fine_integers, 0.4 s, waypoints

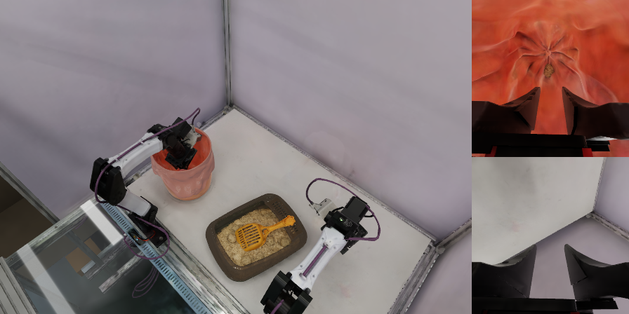R 407 -336 215, 47 -2 -88, 87 -19 46, 51. L 232 343 153, 31 5 -95, 16 -99 0, 42. Camera -155 -346 1200, 44 42 -79, 69 -72 0
40651,-33641,21462,21469,17555,5129,5093,23242,34254,15327,-30651,-2396,-4968,4187

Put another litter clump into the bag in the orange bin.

40656,-33638,21461,21458,17543,5153,5078,22394,31082,26964,-30397,-1586,-6774,4284
